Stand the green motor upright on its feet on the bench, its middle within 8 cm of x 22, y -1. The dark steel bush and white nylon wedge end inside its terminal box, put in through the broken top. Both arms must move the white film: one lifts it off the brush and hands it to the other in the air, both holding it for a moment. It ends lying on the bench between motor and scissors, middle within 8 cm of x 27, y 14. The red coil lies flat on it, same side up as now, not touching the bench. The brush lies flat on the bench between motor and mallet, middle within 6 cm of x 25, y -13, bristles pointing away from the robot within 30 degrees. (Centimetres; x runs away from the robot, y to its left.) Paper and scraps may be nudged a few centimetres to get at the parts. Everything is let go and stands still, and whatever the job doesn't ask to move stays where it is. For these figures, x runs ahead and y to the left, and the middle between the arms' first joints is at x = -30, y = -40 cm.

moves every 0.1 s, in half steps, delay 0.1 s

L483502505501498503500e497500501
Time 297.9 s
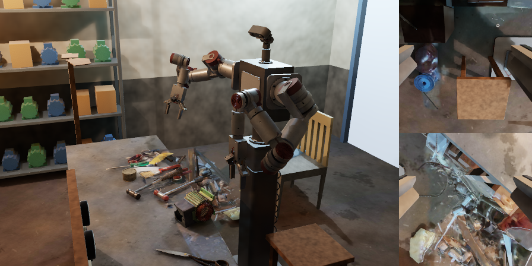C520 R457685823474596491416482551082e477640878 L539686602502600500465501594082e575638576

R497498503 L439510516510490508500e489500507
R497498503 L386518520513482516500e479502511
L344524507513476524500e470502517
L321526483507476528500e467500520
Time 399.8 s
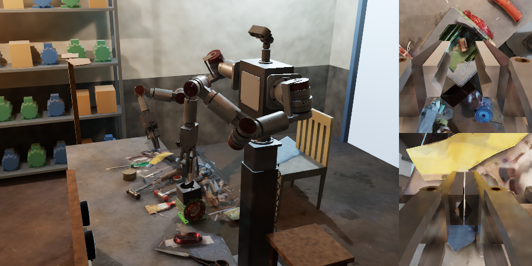C520 R439716775531586459420500440001e472652828 L488674607494600503541500591024e544621594

R505518493492504493505
R501516496495502496505
R501514498498500499505
R500512500500500500505
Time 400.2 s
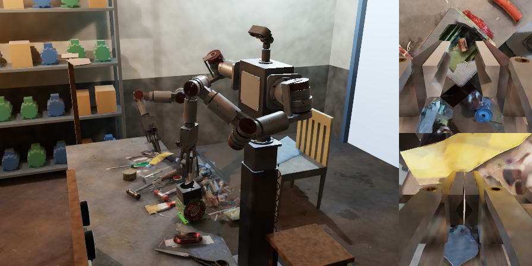C520 R440719773534582454419500441001e472652829 L488674607494600503541500591024e544621594

R500512500500500500505
R500510500500500500505
R493506495500500500507
R486502491500500500507
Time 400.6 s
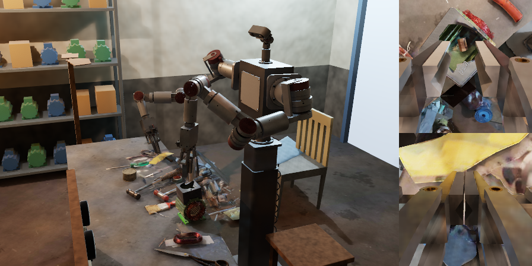C520 R440721773534582453419499441001e471652829 L488674607494600503541500591024e544621594

R483500489500500500510
R483500489500500500508
R483500489500500500511
R481500489499502502507
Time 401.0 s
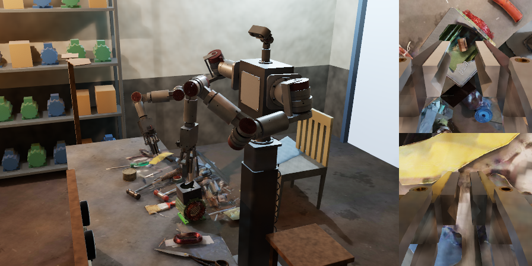C520 R437721770534581453419500441011e469647828 L488674607494600503541500591024e544621594

R488498493
hold
R499496502
R499488502
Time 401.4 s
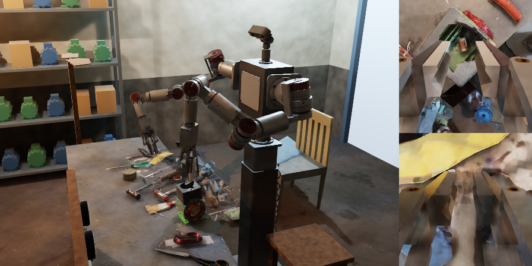C520 R435721769533581452419499442016e467645827 L488674607494600503541500591024e544621594

R501482504500500500505
R500480506500500500505
R498480510500500500512
R502480513500500500510
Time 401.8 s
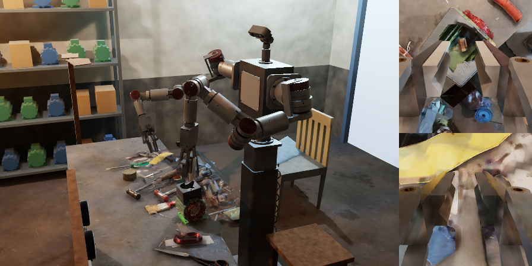C520 R435718771533582453419499442021e467646828 L488674607494600503541500591024e544621594

R500480517500500500515
R499482519500500500511
R499486515500500500512
R500488511500500500507
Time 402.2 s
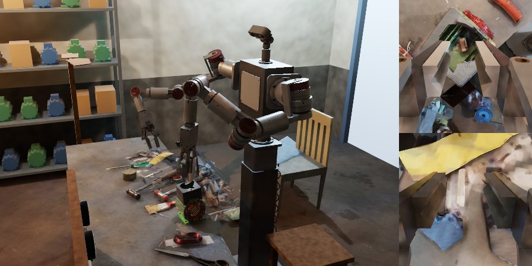C520 R435714774533582453419499442037e467646829 L488674607494600503541500591024e544621594

R500492506
hold
hold
hold
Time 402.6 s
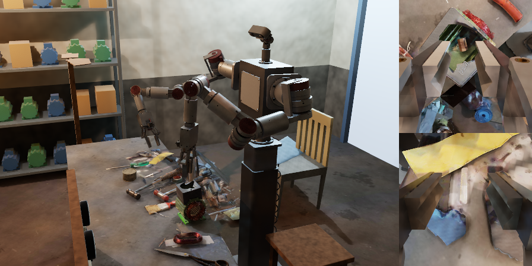C520 R435713775533582453419499442043e467646830 L488674607494600503541500591024e544621594

R499508502502500501474
R499516502504502501474
R499522502504504501483
R497526501504504501500
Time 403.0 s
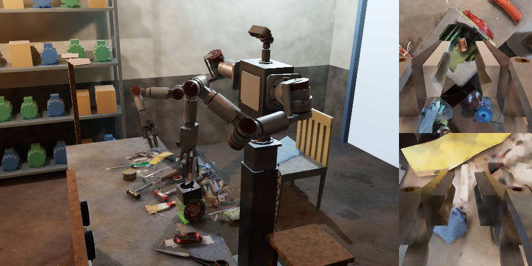C520 R435714776532582453418500443018e468647830 L488674607494600503541500591024e544621594

R499524502
R500522500
R500518500
R500514500
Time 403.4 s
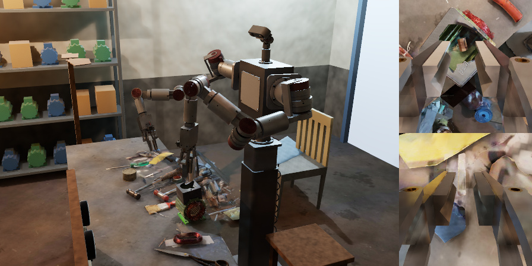C520 R434719776531583454417500444017e469648830 L488674607494600503541500591024e544621594

R500510500 Le505492491
R500506500 Le505490491
R500506500
R500506500
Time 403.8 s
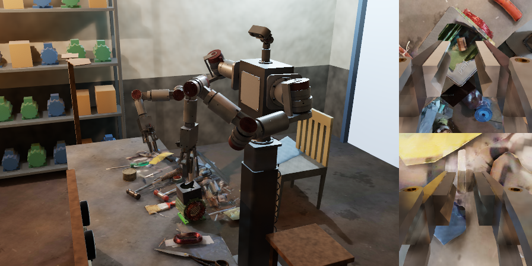C520 R434721776531583454417500444017e469648830 L488674607494600503541500591024e545620593

R499504502
R500504500
R500502500501500503483
R500502500501500503483
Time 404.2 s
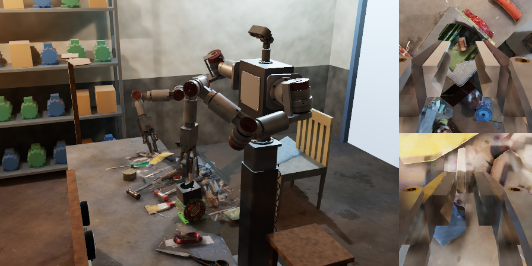C520 R434721776530583454417500445013e469648831 L488674607494600503541500591024e545620593

R502502501500500500494
R502500501500500500493
R500500500500500500493
hold
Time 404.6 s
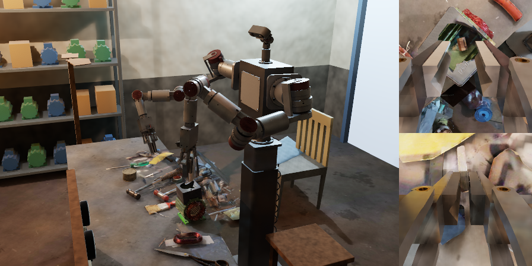C520 R434722776530584454417499445008e469649831 L488674607494600503541500591024e545620593

hold
hold
hold
R499496502 L498500506499510502500
R499492504 L496500511501520503500
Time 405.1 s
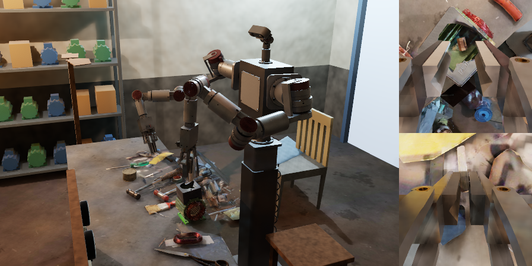C520 R434722776530584454417499445008e469649831 L488674607494600503543500590024e545620593

R497484503 L494502517503526503500
R497480503 L493502519505532504500
R497480503 L495502519505532504500
R499480502 L495500519503530503500
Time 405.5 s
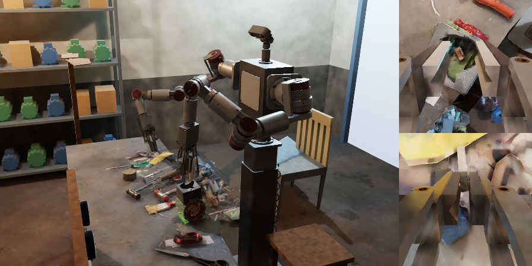C520 R435719777531583454417500444008e469649830 L487674611492599506561500579024e545620593

R499486502 L495500513501520503500
R499488502 L496502511503516503500
R500484500 L497502514503522503500
R498484499 L497502514503522503500
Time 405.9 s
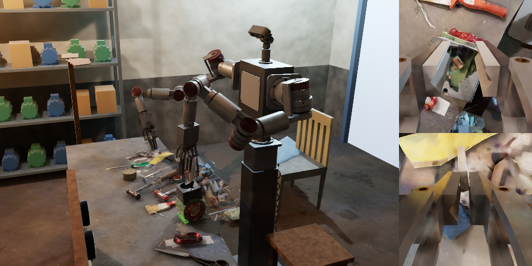C520 R435716777531584455417500444008e469649831 L486674614491599510574500567024e545620593

R498490499 L497500508502512501500
R500492500 L498500506502508501500
R500490500 L497498508501512503500
R498488499 L497498508502512501500
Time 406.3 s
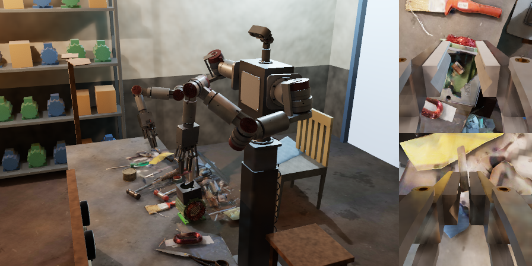C520 R434714777531584455417500444008e469648830 L485675615491599512580500560024e545620593

R498490499 L498498506502510501500
R500492500 L498498506500508500500
R500486500 L499490504500506500500
R500480500 L499480504501506503500
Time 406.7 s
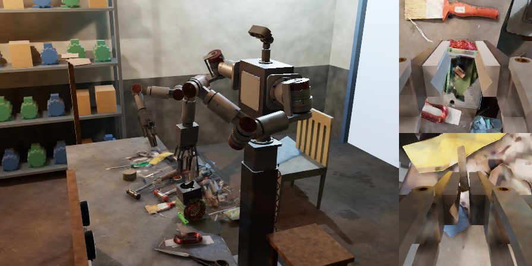C520 R434712777531584455417500444008e468647830 L485674617492599514585500553024e544620593

R498482499 L499480504
R497484501 L500484500
R499490502 L500492500
hold
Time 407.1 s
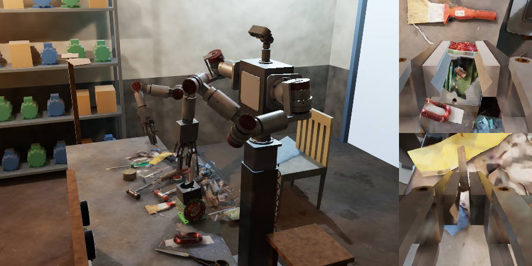C520 R434708777531584455417500444008e468647830 L484671617491599514586501551024e544618594

hold
hold
R500504489e504504495
R504512461498504506493e517522483
R512516428494508511493e536544471
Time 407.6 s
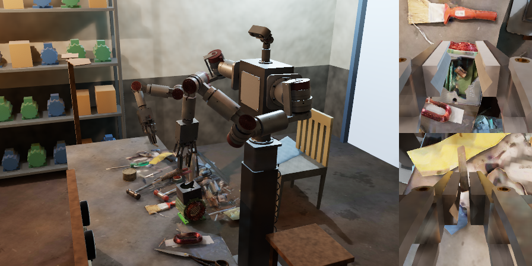C520 R433708776529584454416499445008e469648829 L484670617491599514586501551024e544618594

R526518399490508511493e552556464
R541514383484510509493e564560460
R552502381480510508493e572560460
R559492392479510505493e574554467
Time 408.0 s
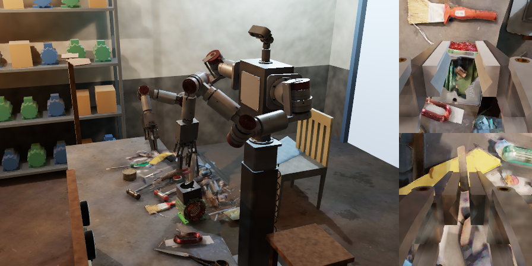C520 R437710758519582447413489452008e477657823 L484670617491599514586501551024e544618594

R554486416482510502493e562540476
R538490448489506500493e540524485
R516498478e515508493
R504500495
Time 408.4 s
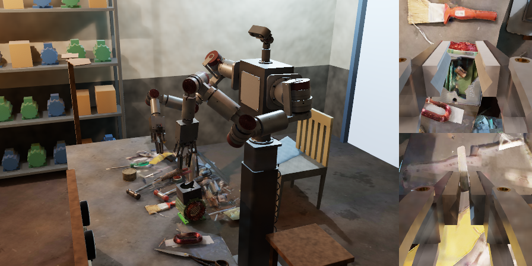C520 R447707739513575435410482460008e490665818 L484670617491599514586501551024e544618594

hold
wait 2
R510500484496502501493e514508497
R535494445484510498493e551526489
R566478407472518496493e595542479
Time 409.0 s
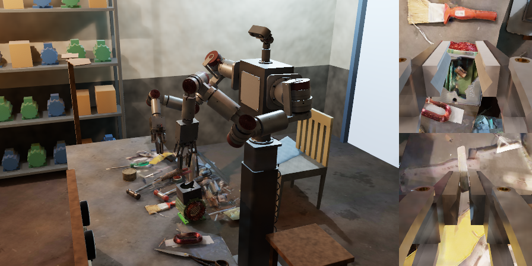C520 R447707737511573433409480463008e494667817 L484670617491599514586501551024e544618594

R587454391460524492493e628546477
R587430402456528486493e640536479
R570428432463528484493e625522484
R544450463476520489493e584510490
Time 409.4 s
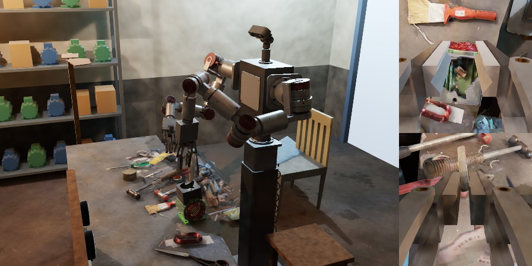C520 R462695717500552414403479487008e515675813 L484670617491599514586501551024e544618594

R520480486489508496493e537502497
R505496498
hold
hold
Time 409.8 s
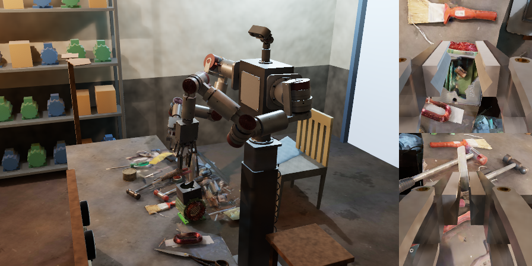C520 R466690713497544410402482495008e525676812 L484670617491599514586501551024e544618594

hold
L485510531501506503500e490506516
L445532614505520515500e475530551
L417554721514536526500e464560591
L428558806524548532500e466578622
L469534702517530519500e484550579
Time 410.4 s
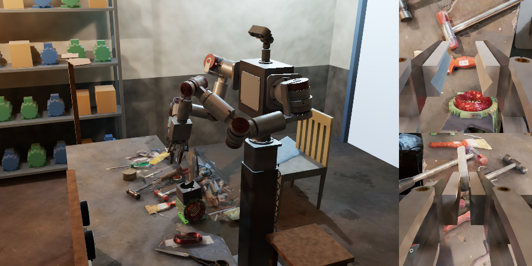C520 R466690713497544410402482495008e525676812 L471677649480595524593511535024e539625606

L495516705521528518500e493548576
L501500754529532526500e499558596
L519496705524526517500e503544578
L516498589511512506500e503518533
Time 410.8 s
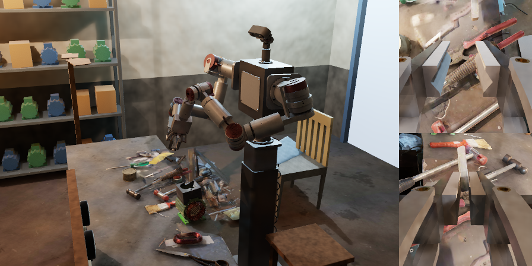C520 R466690713497544410402482495008e525676812 L469680696473585544596522516025e537636623

L506500519
hold
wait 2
L495516509e502504507
L485544522e504514518
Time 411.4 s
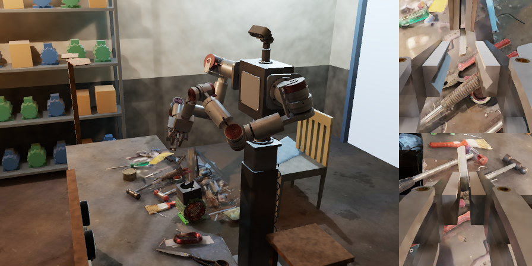C520 R466690713497544410402482495008e525676812 L470680703473584548596523514025e537638627

L487548525e505514521
L496526516e502508511
L501506504
hold
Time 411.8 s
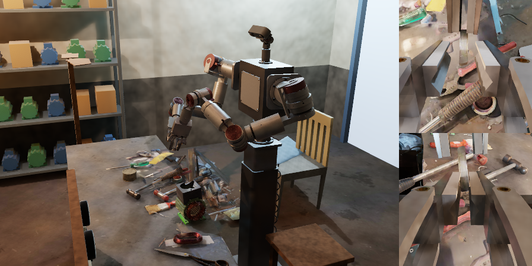C520 R466690713497544410402482495008e525676812 L468686706473584548596523514025e538640630

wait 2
L499500502500500500495
L500500500500500500495
L500500500500500500489
L500500500500500500489
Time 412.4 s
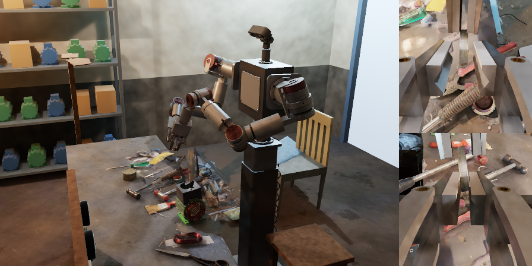C520 R466690713497544410402482495008e525676812 L468687706473584548596523514021e538640630

L500500500500500500491
L500500500500500500493
L500500500500500500495
L500500500500500500495
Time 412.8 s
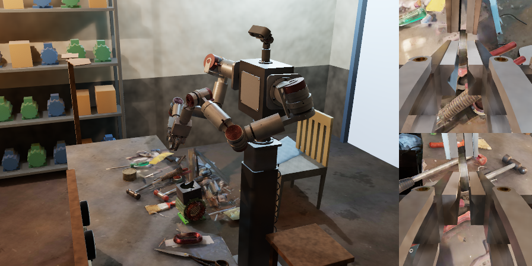C520 R466690713496544410402482495008e525676812 L468687706473584548596523514007e538640630

L500500500500500500495
L500500500500500500495
L500500500500500500505
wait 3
R500500500500500500517
R500500500500500500517
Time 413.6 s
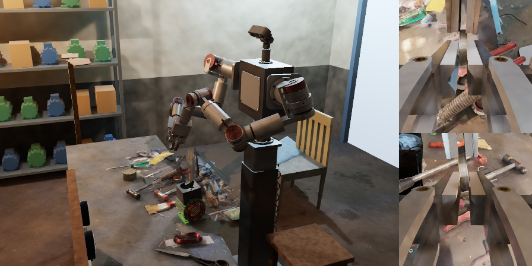C520 R466690713496544410402482495009e525676812 L468687706473584548596523514007e538640630

R500500500500500500513
hold
hold
hold
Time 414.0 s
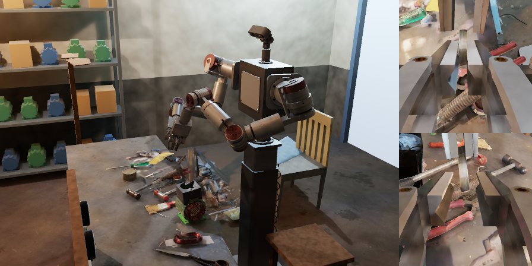C520 R466690713496544410402482495023e525676812 L468687706473584548596523514007e538640630

hold
R501494503500500500512
R501490504500500500512
R502486507500500500525
R500482511500500500519e479506522
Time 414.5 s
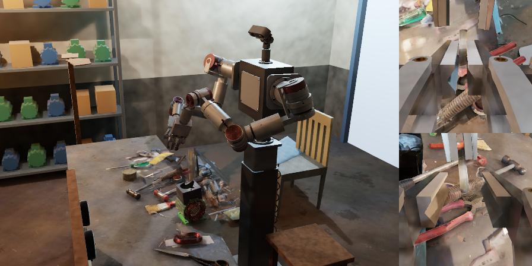C520 R466689714496544410402482495037e525676812 L468687706473584548596523514007e538640630

R500480511500500500528e475508527
R498482512502498501519
R498484510502498501522
R497486508499500502513
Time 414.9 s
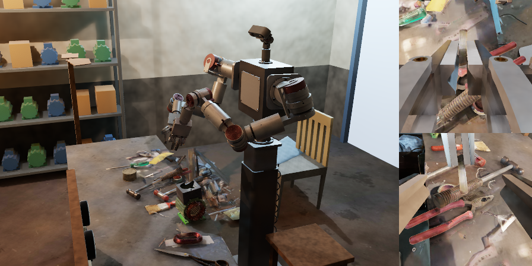C520 R466685716497545411402483495070e522677816 L468687706473584548596523514007e538640630

R499492504500500500508
Re495502509
Re497502509
hold
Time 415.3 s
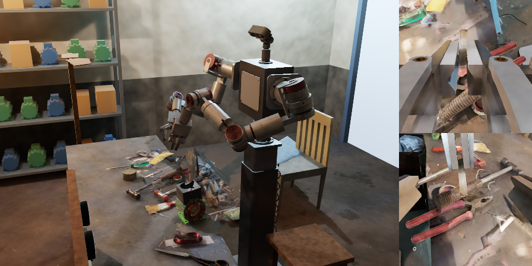C520 R467684717497545411402483494079e520677816 L468687706473584548596523514007e538640630

hold
hold
L498498489501498498500e498496493
L492494459497490497500e497488473
L482488415493480495500e495474449
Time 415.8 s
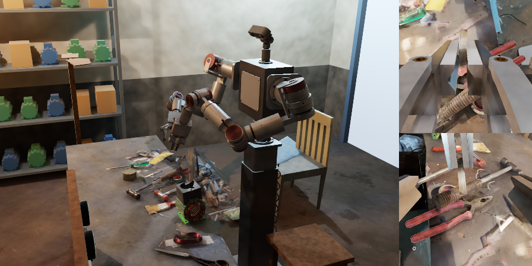C520 R466684717497545411402483494079e520677817 L468687705473584547596522516007e538639628

L480480375492472493500e498462425
L482476340489464490500e504450408
L490470317488458487500e513440396
L505466301490452486500e526432388
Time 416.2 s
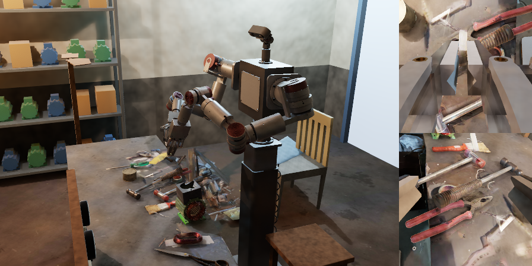C520 R466684717497545411402483494079e520677817 L465683678470589535592516536007e539631612

L521464297491448484500e541432387
L539464299494444483500e552432393
L554464313495444483500e564438402
L566470332497448484500e570446415
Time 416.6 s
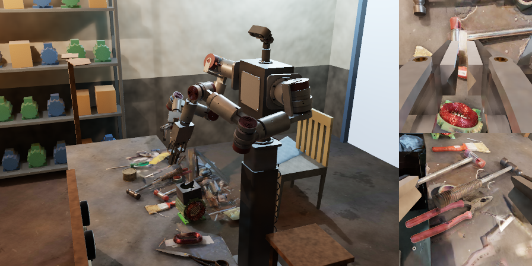C520 R466684717497545411402483494079e520677817 L472676637472594519572508569007e547618591

L571476358498452487500e569454427
L567480388502460488500e563466444
L552486421503470491500e548476462
L532492454500480494500e529486479
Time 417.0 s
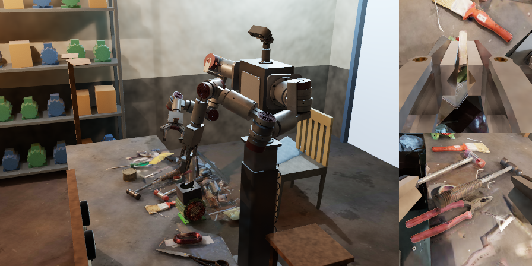C520 R466684717497545411402483494079e520677817 L486672611477597511547501588007e559609577

L511496481499492497500e512494491
L501498496
hold
hold
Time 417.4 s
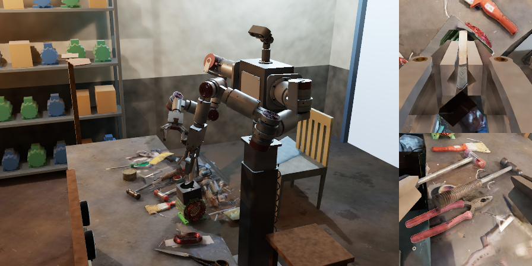C520 R466684717497545411402483494079e520677817 L489672607479597509541500591007e562607575

hold
L500506500
L500514500
L500518500
L501522498
L501522498
L502524501
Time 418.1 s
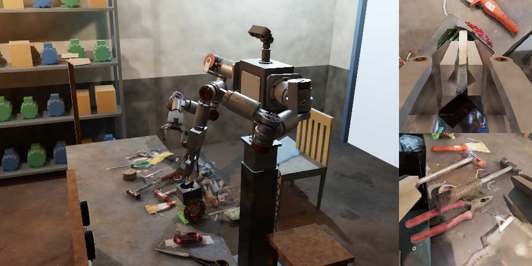C520 R466684717497545411402483494079e520677817 L489675607479597509541500591007e563609575

L500522500
L501522498
L500522500
L502522501
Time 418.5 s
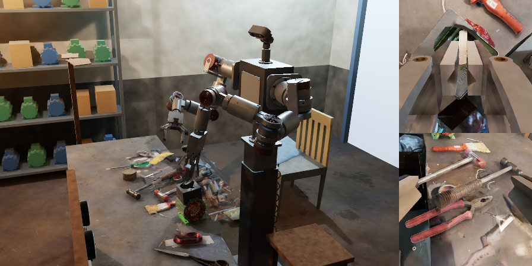C520 R466684717497545411402483494079e520677817 L489680607479597509541500591007e564611574

L501522498
L501522498
L500518500
L502516501
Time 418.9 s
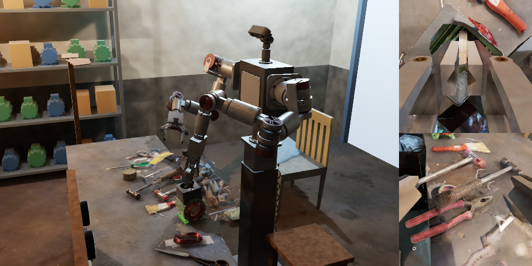C520 R466684717497545411402483494079e520677817 L489684607479597509541500591007e564612574

L500514500
L500512500
L500506500500500500514
L501502498500500500508
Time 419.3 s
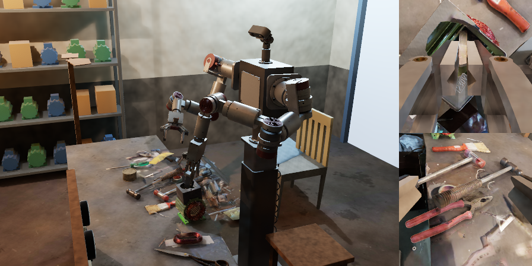C520 R466684717497545411402483494079e520677817 L489686607479597509541500591007e565613574

hold
hold
hold
hold
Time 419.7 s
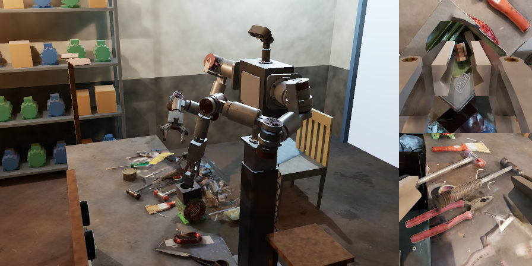C520 R466684717497545411402483494079e520677817 L489687607479597509541500591016e565614574

L500492500
L499486502
L499480502
L500476500
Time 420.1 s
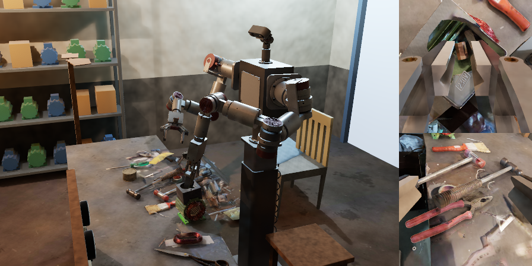C520 R466684717497545411402483494079e520677817 L489686606479597509541500591016e565613574

L498472499
L497472501
L499472502
L499472502
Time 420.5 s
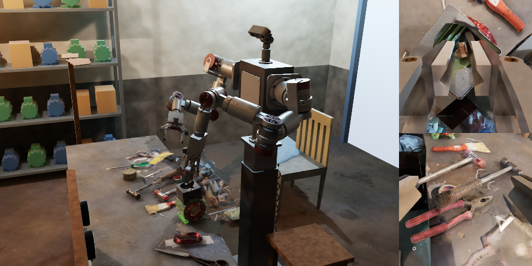C520 R466684717497545411402483494079e520677817 L489680606479597509541500591016e564611574

L498472499499502502512
L498472499499502502512
L500472500502500501528
L499472502500500500522
